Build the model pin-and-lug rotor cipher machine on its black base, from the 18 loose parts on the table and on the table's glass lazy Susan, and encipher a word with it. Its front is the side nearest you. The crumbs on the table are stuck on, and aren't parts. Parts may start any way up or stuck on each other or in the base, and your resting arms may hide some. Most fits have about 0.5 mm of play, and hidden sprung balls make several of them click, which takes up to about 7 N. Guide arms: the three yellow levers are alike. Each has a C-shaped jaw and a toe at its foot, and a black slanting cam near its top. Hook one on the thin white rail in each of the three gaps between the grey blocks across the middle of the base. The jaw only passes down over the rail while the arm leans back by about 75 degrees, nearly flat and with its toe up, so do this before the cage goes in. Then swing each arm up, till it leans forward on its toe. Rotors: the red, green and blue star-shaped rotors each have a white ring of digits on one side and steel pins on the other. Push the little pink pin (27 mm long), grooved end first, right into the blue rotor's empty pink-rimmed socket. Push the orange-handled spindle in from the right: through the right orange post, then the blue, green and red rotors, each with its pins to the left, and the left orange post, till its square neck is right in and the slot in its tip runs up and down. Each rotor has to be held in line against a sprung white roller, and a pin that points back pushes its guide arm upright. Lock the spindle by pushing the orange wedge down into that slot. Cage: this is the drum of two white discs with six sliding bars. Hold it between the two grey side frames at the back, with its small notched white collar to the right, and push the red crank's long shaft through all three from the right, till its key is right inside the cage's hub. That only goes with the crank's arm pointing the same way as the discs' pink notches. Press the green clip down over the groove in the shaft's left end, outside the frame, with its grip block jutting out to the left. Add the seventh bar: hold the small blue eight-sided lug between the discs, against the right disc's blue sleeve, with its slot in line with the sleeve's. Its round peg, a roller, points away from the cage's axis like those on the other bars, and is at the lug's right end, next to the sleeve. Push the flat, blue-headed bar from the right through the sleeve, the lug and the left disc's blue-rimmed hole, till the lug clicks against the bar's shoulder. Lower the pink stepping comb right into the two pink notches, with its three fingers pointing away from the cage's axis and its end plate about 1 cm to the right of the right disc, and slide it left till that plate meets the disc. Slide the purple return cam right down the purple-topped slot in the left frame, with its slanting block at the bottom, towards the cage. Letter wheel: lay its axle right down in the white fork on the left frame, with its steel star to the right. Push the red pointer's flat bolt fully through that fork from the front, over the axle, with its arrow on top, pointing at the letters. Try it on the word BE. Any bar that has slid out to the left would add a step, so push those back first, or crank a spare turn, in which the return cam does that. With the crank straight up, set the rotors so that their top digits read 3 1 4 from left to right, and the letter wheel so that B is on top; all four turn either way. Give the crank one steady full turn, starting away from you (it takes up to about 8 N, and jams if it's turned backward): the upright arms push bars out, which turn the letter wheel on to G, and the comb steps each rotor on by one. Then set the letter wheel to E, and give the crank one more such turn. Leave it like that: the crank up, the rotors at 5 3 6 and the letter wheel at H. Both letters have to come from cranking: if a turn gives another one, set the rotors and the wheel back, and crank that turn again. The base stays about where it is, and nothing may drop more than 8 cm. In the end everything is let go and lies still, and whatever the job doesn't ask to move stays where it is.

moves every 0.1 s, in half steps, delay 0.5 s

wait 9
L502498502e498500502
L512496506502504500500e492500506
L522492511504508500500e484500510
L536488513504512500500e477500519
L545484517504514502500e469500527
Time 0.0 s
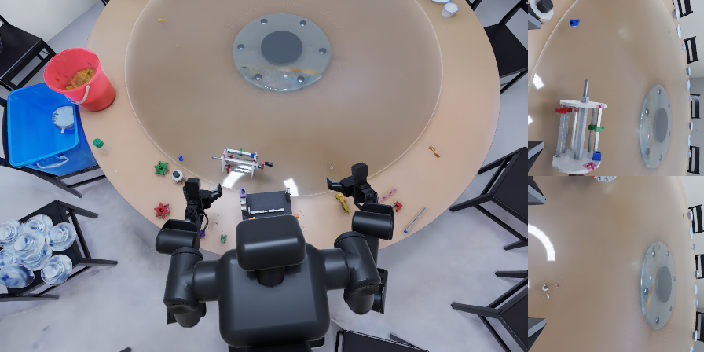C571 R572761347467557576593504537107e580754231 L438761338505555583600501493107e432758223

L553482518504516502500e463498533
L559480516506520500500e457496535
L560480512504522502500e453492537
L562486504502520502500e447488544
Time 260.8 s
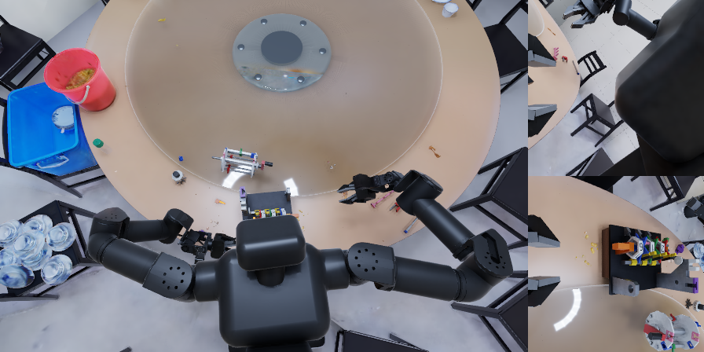C571 R573762320435576494491501600033e634686249 L481769273599508486484560421043e379703275

L483522547478468503500e493508476
L479524549478468503500
L476526553478468503500
L472530551478468503500
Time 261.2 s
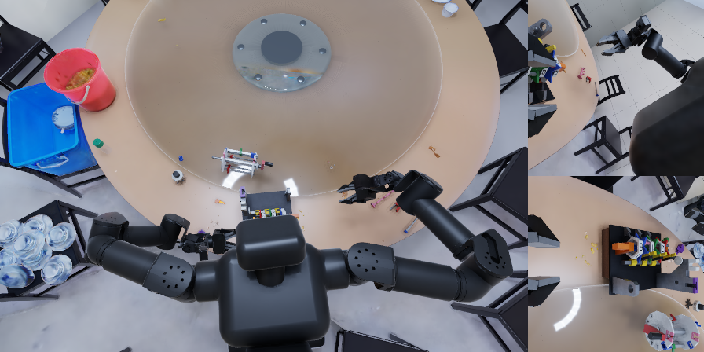C571 R573762320435576494491501600033e634686249 L481770283599508509504545411043e378704272

L465536547478466503500
L461540543478466505500
L457542539480468505500
L453540537480468503500
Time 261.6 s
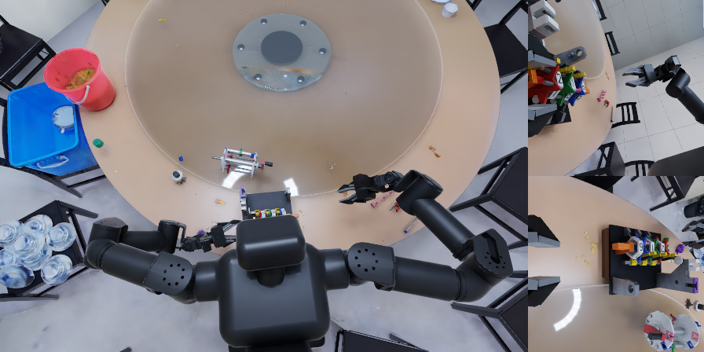C571 R573762320435576494491501600033e634686249 L477774295594513531526530408043e377706270

L471528521488482502500
L469528519488482502500
L455538529484472504500e498506486
L467530519488480502500e498506486
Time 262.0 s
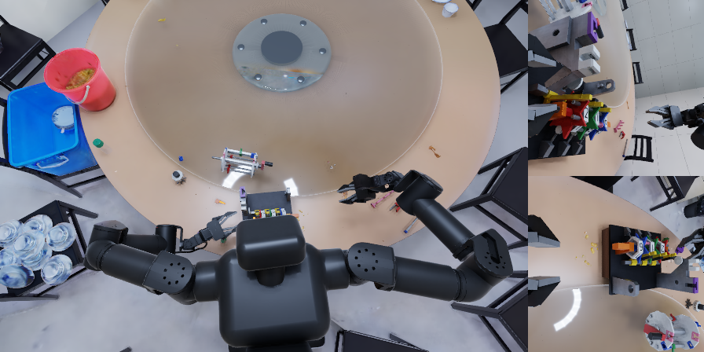C571 R573762320435576494491501600033e634686249 L470781306584521551548517414043e377707268

L464528517488480502500
L453538525486474504500
L461532519488480504500
L460532515488480502500
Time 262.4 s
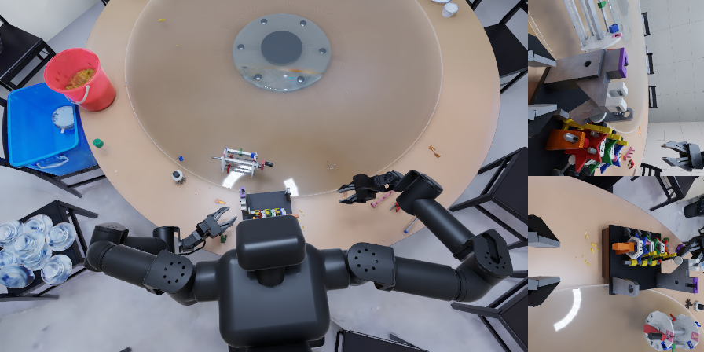C571 R573762320435576494491501600033e634686249 L462788312573528562563509423043e377708267

L453536517488476504500
L456536513490480504500
L480520507494490502500
L484518506494492502500
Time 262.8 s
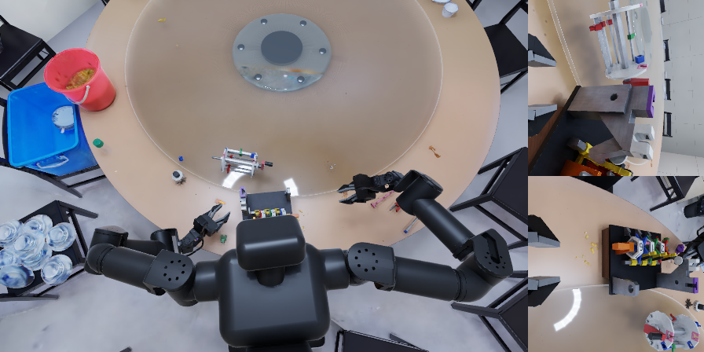C571 R573762320435576494491501600033e634686249 L453795317561536571575504434043e377709265

L480520511494490502500
L480520511496490502500
L484516506496492502500
L486514504496494500500
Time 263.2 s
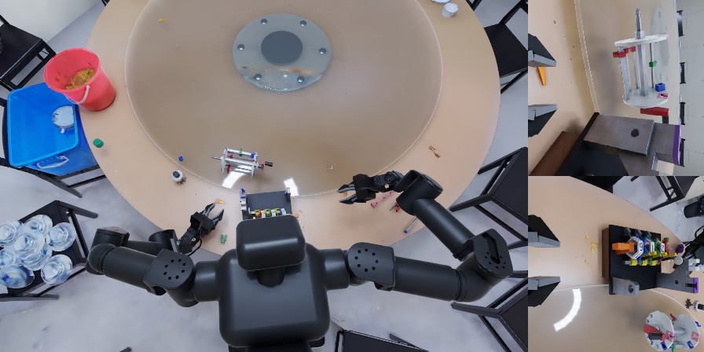C571 R573762320435576494491501600033e634686249 L445801320549543576584501445043e377710265

L488512504498494500500
L492510504498496502500
L492510504498496502500
L492508506498496500500
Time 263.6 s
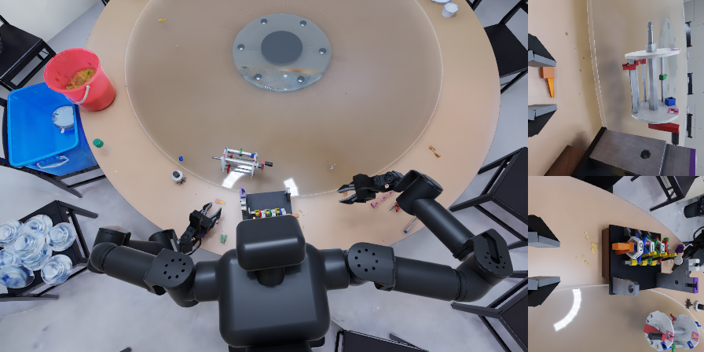C571 R573762320435576494491501600033e634686249 L441805322544546577587500451043e378711266

L492508504498496500500
L494506502
L498504500
L500502500
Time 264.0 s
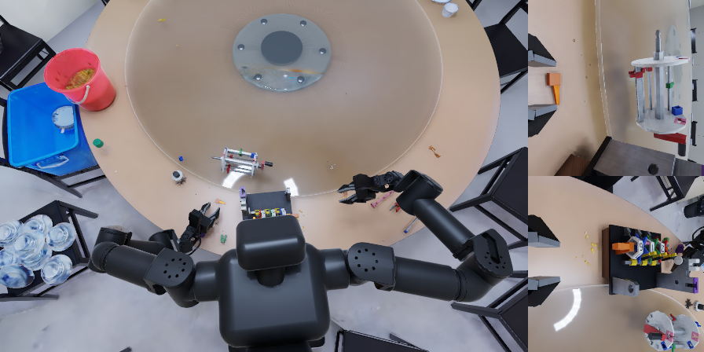C571 R573762320435576494491501600033e634686249 L439807323540548578589500454043e378712267

hold
hold
hold
L502508512
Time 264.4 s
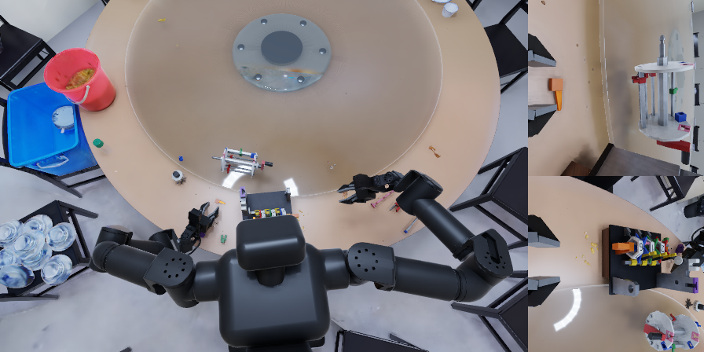C571 R573762320435576494491501600033e634686249 L437808324538549578590500456043e379712267

L507514520500504500500
L511514520500506500500
L506512516500504502500
L506510512
L502506506
L502504506
L504506508
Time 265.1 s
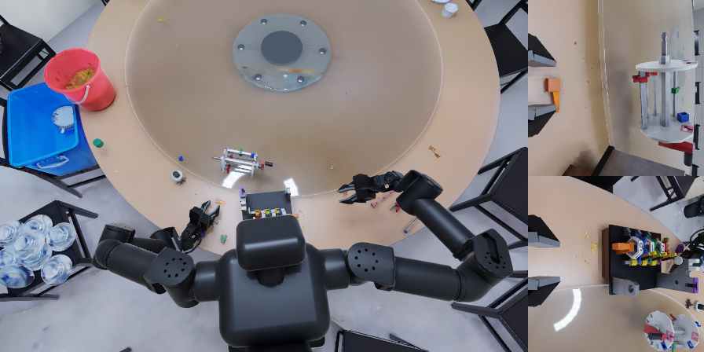C571 R573762320435576494491501600033e634686249 L438810326540549578589500455043e380714269

L506506508
L506506508
L504506508
L502504504
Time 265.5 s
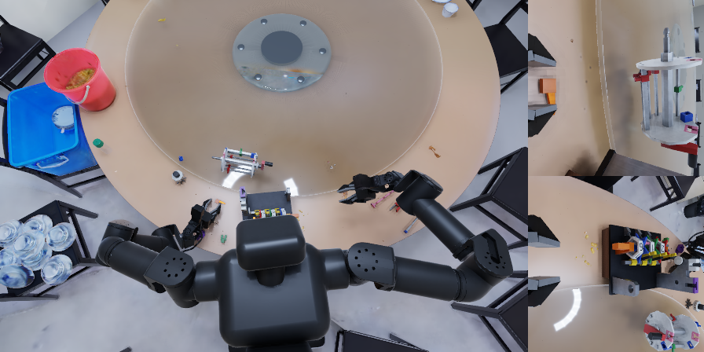C571 R573762320435576494491501600033e634686249 L439812329540549577589500454043e381715271

hold
hold
hold
L500500500500502500460
